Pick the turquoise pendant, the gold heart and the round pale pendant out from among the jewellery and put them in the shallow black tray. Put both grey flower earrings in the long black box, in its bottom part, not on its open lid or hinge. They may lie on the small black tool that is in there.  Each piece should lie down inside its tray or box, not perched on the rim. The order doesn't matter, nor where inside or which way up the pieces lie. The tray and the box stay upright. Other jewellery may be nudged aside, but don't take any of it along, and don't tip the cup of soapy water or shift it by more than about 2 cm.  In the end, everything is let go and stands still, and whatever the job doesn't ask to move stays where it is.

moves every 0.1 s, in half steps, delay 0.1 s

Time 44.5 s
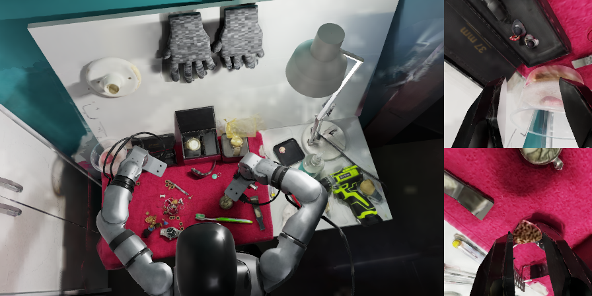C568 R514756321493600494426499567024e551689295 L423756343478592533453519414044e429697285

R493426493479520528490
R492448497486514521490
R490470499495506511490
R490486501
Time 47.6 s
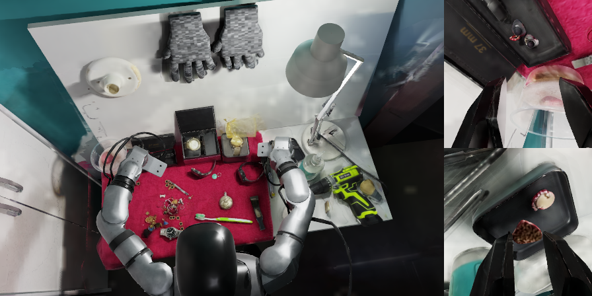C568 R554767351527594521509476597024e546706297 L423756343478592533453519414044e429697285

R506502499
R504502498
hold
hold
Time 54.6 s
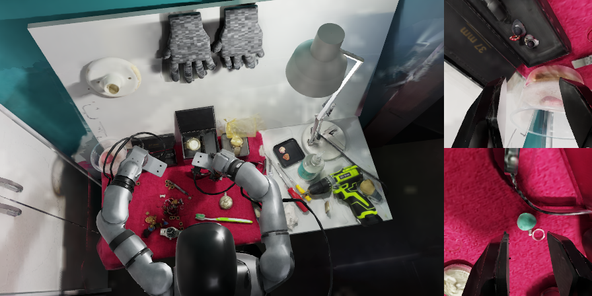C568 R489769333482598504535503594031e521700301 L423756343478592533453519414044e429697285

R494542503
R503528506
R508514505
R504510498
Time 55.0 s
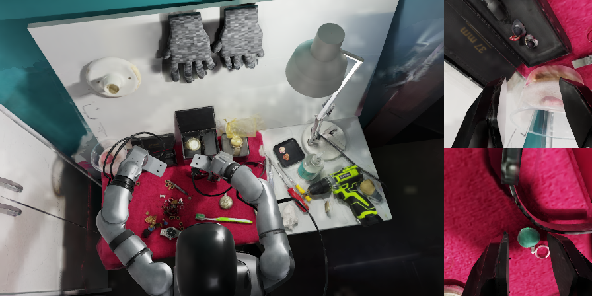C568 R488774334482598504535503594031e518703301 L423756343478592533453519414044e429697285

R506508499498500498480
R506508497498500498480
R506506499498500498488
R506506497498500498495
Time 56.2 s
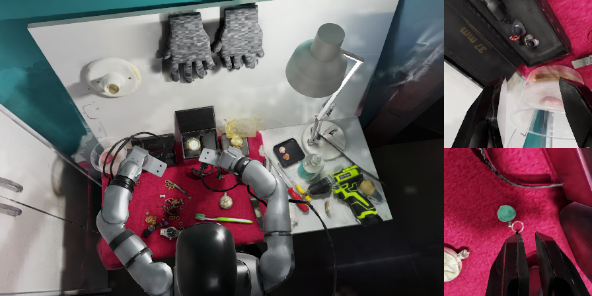C568 R500763337487599510537495593011e529693301 L423756343478592533453519414044e429697285

R565424517518494498500
R566424519521494496500
R572426522521494494500
R572424522521494496500
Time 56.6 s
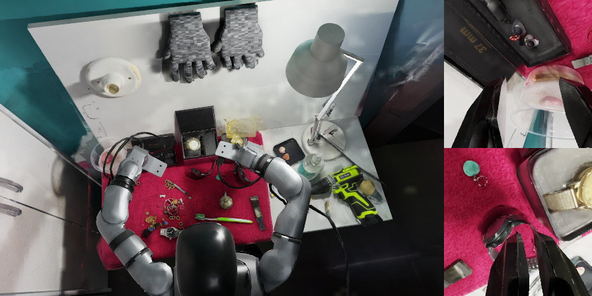C568 R515751341490597522536483592011e541684298 L423756343478592533453519414044e429697285

R572424524521494496500
R572424526523494494500
R542450519515494496500
R513474509508494499500
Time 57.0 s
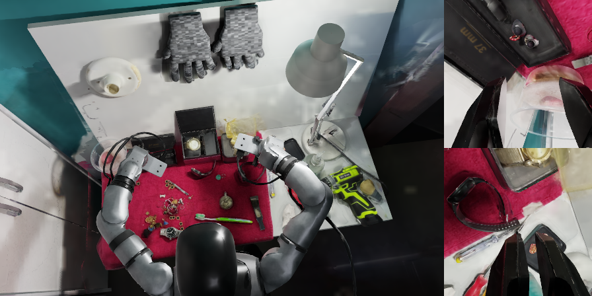C568 R529739345494595532535472589011e549678292 L423756343478592533453519414044e429697285

R491490505504494502500
R489488507504496502500
R489488507
R489490505
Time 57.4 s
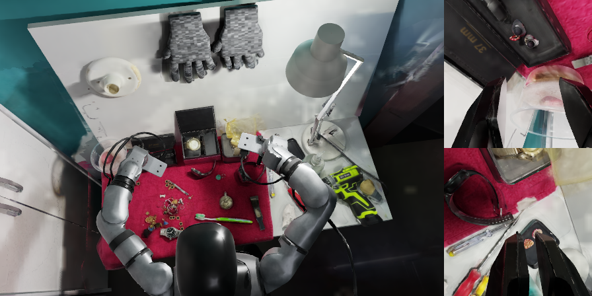C568 R529739344493595531533473590011e551678291 L423756343478592533453519414044e429697285

R493490505
R493492505
R496494504
R498496502
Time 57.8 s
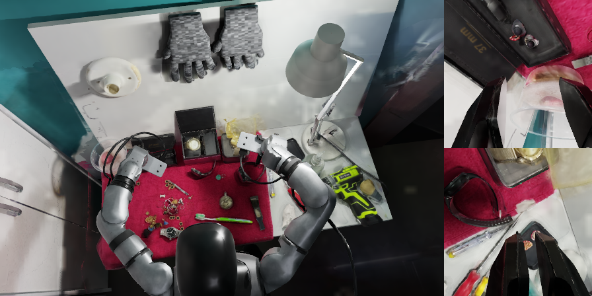C568 R528738345492594532533472590011e550677291 L423756343478592533453519414044e429697285

hold
hold
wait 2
R496500502e500502502
R487502505502494500500e495506506
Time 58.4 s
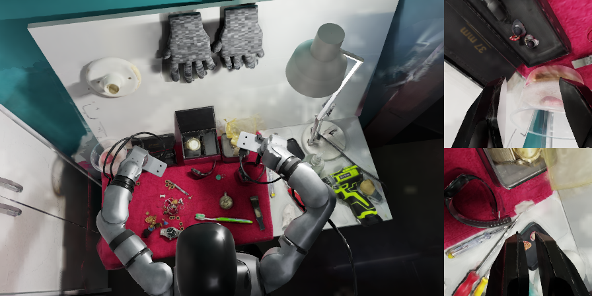C568 R528738345492594533532471590011e550678292 L423756343478592533453519414044e429697285

R475506509500486500500e491512511
R462510514500478498500e486518517
R446510518500472498500e480526522
R438512517502466498500e477530524
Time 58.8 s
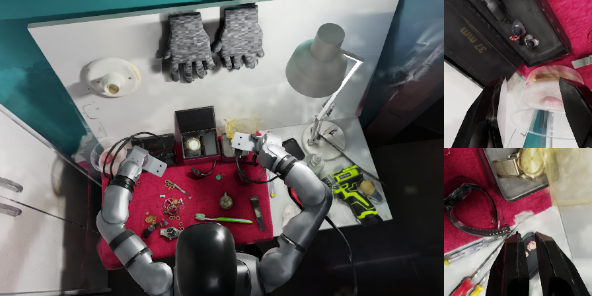C568 R521739347489594532521471593011e548681294 L423756343478592533453519414044e429697285

R430514517502464500500e475538525
R424518512500462500500e473544525
R423522508498462502500e469550523
R425524502496462502500e470554521
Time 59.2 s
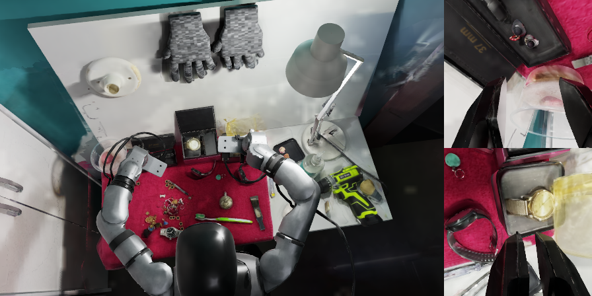C568 R508744348482595527500473596011e543688298 L423756343478592533453519414044e429697285

R432528497494466501500e470558517
R441534490492470501500e469562511
R451538485490474501500e471564507
R462542478488478499500e474564501
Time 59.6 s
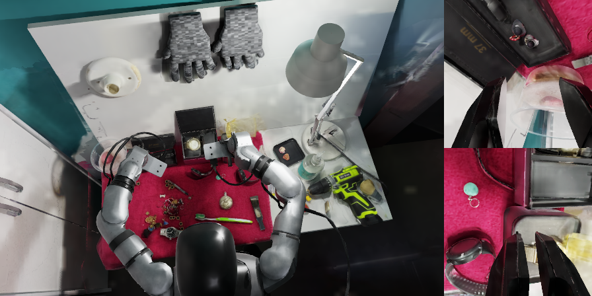C568 R497751346477596517481479596011e537699301 L423756343478592533453519414044e429697285

R471544475486482498500e472562497
R481546470482488496500e475558493
R490548467480490496500e477554489
R496546463480492496500e479548488
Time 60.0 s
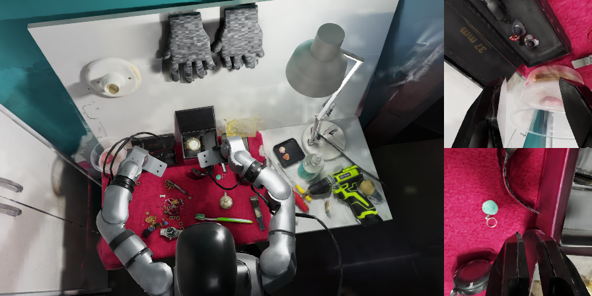C568 R493761340478597504473490596011e532710300 L423756343478592533453519414044e429697285

R502542466483494494500e485542486
R501534468485496494500e485534488
R501528472486496497500e489524491
R500518480490498497500e495516493
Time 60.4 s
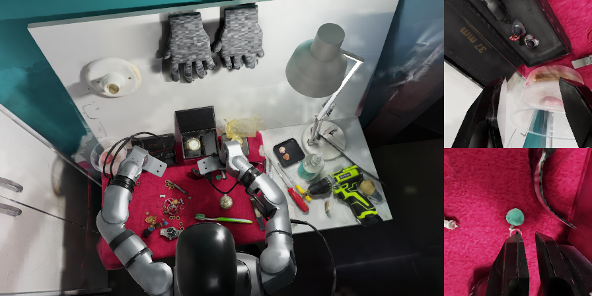C568 R493768335481598494472501596011e530716298 L423756343478592533453519414044e429697285

R497508488494496499500e496508498
R495502491
R497502494
R495502491
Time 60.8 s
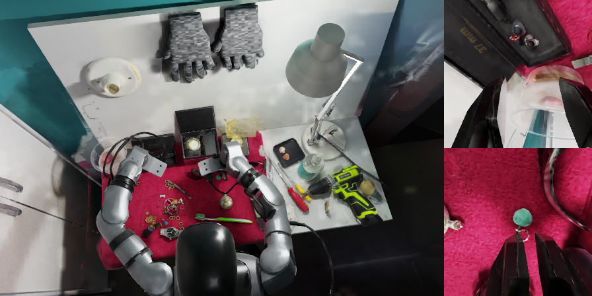C568 R494768334481598492472502596011e529717297 L423756343478592533453519414044e429697285

R495502491
R495502493
R496500496
hold
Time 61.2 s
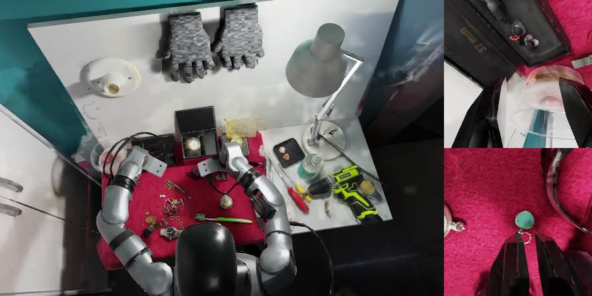C568 R493769333481598491471503596011e529718297 L423756343478592533453519414044e429697285

hold
hold
hold
R498508500503500492519
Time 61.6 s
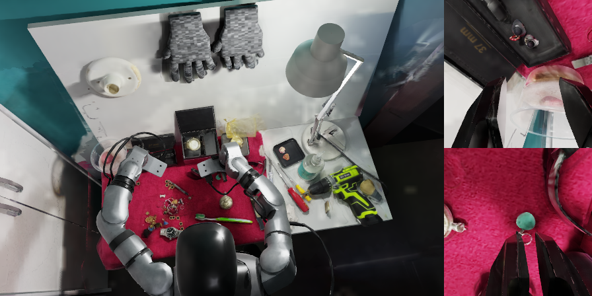C568 R493769333481598491470503595011e528718297 L423756343478592533453519414044e429697285

R496514500506500485519
R496518502505500487511
R501516508505502492500
R501516508
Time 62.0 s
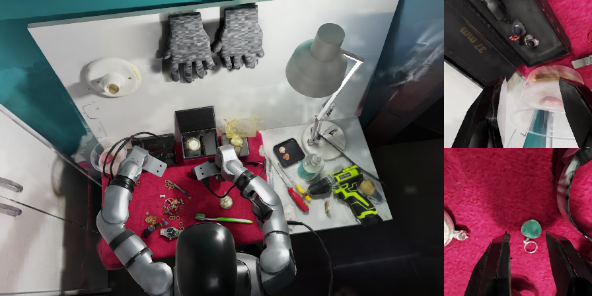C568 R492772332487599491470504595029e526718297 L423756343478592533453519414044e429697285

R499518506
R500518504
R502518504
R502512502
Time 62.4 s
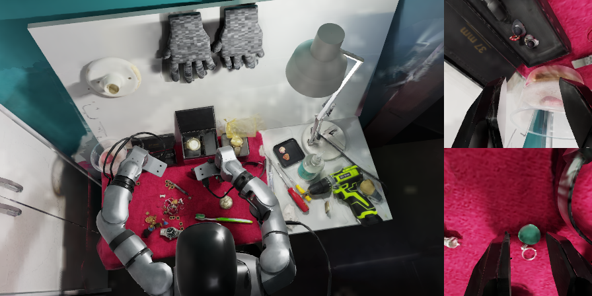C568 R492775332487599492471504596029e525719296 L423756343478592533453519414044e429697285

R502506502
R502506502502500498482e502492504
R502506502502500498482e502492504
R504508498500502498489
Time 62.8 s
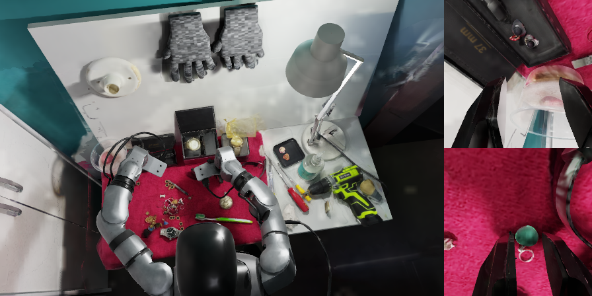C568 R492775333488599494470502595018e524718297 L423756343478592533453519414044e429697285

R504506496498502498493
R502506498500502500493
R502506496500500500493
R504480498
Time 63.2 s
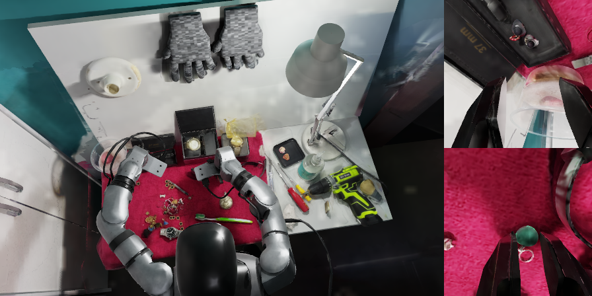C568 R492775333488599494470502595018e526718297 L423756343478592533453519414044e429697285

R506456499
R531434509506506505490
R552424520513512513490
R569418528518516520490
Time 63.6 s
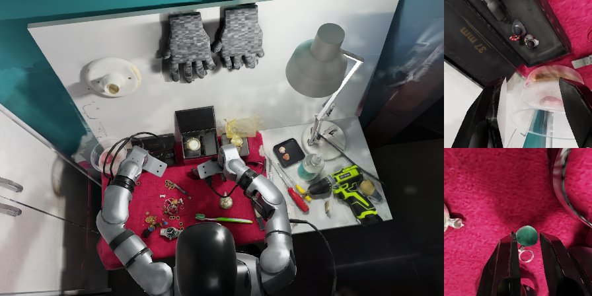C568 R497769334488599496473501596018e531716297 L423756343478592533453519414044e429697285

R566420523518516522490e594462486
R562416525518514522490e584456483
R564420523518516522490
R562420523519514524490
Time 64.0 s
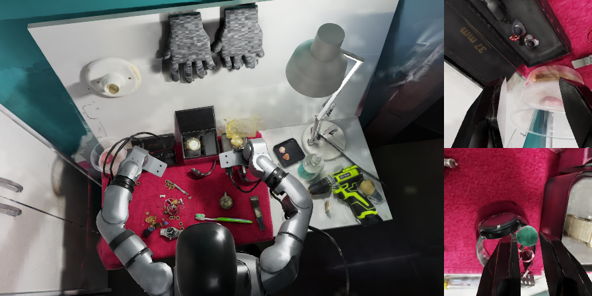C568 R513755339478597509486488598018e549710294 L423756343478592533453519414044e429697285

R567418527519516524490
R569414532521516524490
R569412532521516524490
R546438523516512518490
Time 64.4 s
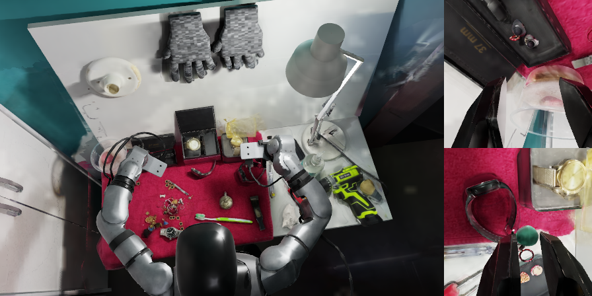C568 R527743343468592521499477597018e558706289 L423756343478592533453519414044e429697285

R517464514509506511490e513478491
R497484506503500506490e504486498
R502490504
R500490504
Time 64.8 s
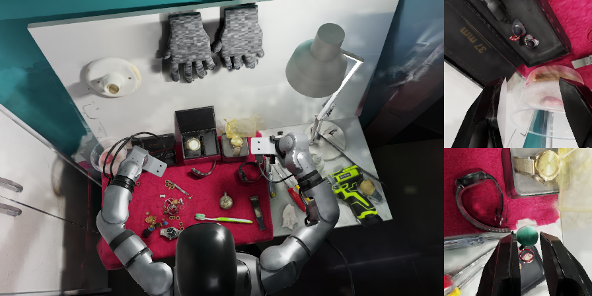C568 R529739344465591524501475597018e561704287 L423756343478592533453519414044e429697285

R500488504
R500490504
R500492504
R500496502
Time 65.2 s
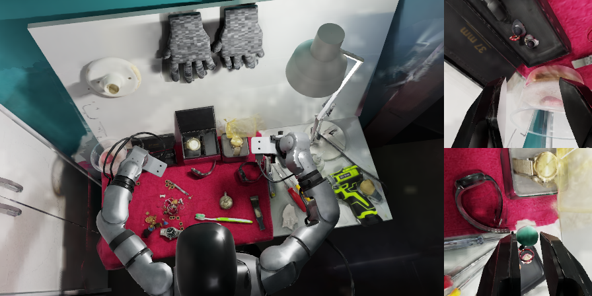C568 R529738345464590525502474597018e561703287 L423756343478592533453519414044e429697285

hold
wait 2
R504502504502502498490e500502500
R510510515505508494490e496508504
R523522531509516489490e489516507
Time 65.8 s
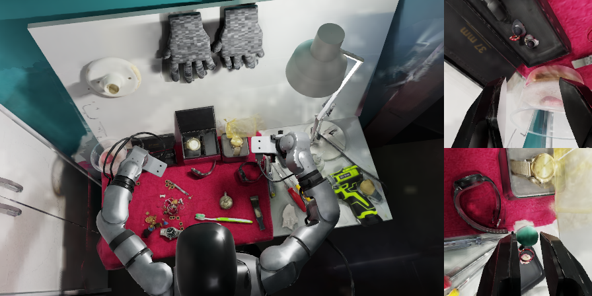C568 R529738346465590526503473596018e560704288 L423756343478592533453519414044e429697285

R537536544512524483490e483526510
R552546554515530477490e478532514
R564554557515534471490e472536513
R575560552516536467490e468540513
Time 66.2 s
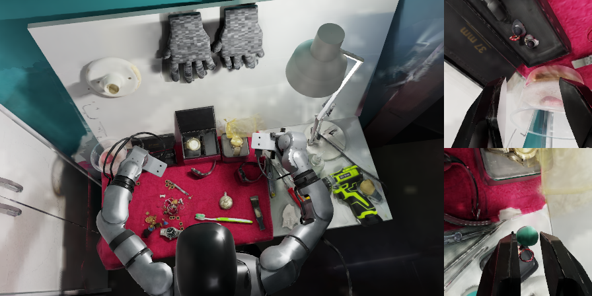C568 R536745354479590537514465593018e557709290 L423756343478592533453519414044e429697285

R580566543514536461490e467542510
R581564531513534457490e465542508
R576562520509528455490e463540506
R571556510507524456490e463538504
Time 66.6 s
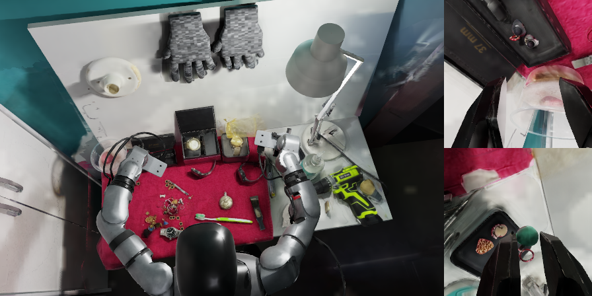C568 R547757360506589545522455586018e551716291 L423756343478592533453519414044e429697285

R562550501505518458490e466534500
R549540495502512462490e472528499
R537528494501508468490e478520500
R525516497501504476490e484512500
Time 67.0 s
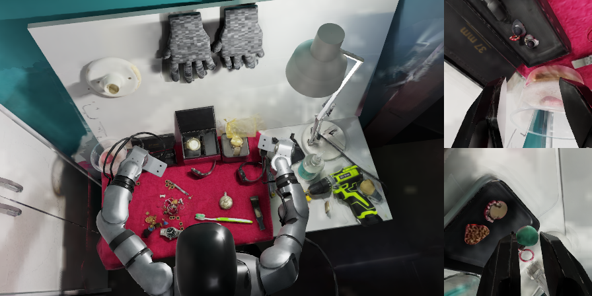C568 R556765360527585545521449584018e546721291 L423756343478592533453519414044e429697285

R512508497500500484490e492506499
R504502498499498490490
R500500500501498494490
R500500500501498494490
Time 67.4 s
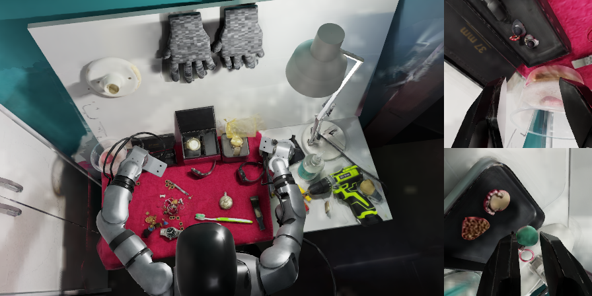C568 R558766359532584544520449583018e544722291 L423756343478592533453519414044e429697285

R498500502501496494490
hold
hold
hold
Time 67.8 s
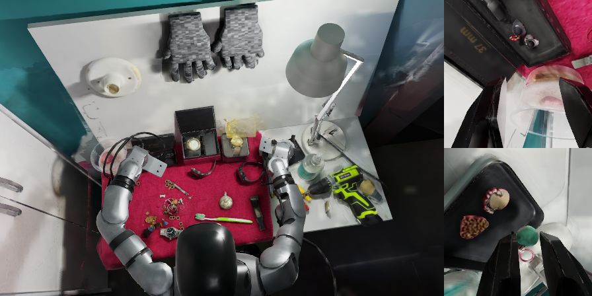C568 R558766359533583545518448583018e544722291 L423756343478592533453519414044e429697285

hold
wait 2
R498516500
R496534500
R498534498
